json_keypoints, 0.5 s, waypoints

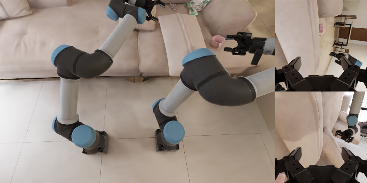R 393 -531 584, 51 79 -34, -1 40 92, 85. L 635 -210 605, -28 -89 -37, -2 -37 93, 85. Camera -171 -48 1140, 47 -1 -88, -4 -100 -1
{"right": {"points": [331.9, -626.2, 624.6, 393.4, -552.4, 535.6, 392.4, -510.2, 631.6]}, "left": {"points": [669.0, -103.3, 648.4, 634.2, -229.5, 653.2, 636.4, -190.2, 555.9]}}

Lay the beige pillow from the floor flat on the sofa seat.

{"right": {"points": [331.6, -626.1, 624.4, 393.0, -552.1, 535.4, 391.8, -510.0, 631.6]}, "left": {"points": [669.9, -105.6, 643.8, 635.1, -231.8, 647.9, 636.8, -191.8, 550.9]}}
